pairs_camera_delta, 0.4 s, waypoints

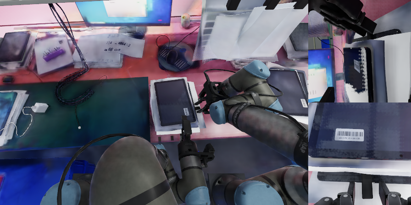R 219 25 768, -48 44 76, -17 -89 41, 39. L 129 89 698, -1 -71 71, 2 71 71, 88. Camera 785, -2 -42 -91

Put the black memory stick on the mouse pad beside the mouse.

R: position x=+0 y=+0 z=+0 rotation rx=+0.0 ry=-0.2 rz=-0.5 grip=-39 | L: position x=+0 y=-3 z=-7 rotation rx=+0.2 ry=+0.2 rz=-0.2
